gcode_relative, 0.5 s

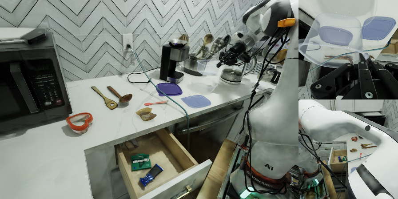R 347 -425 188, 41 62 -67, -87 47 -10, 5. Camera 137 527 468, 52 -67 -54, -77 -64 5

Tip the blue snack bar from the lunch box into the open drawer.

G91 G1 X-0.3 Y-0.5 Z-55.9 A0.0 B0.0 C0.0 S0.2
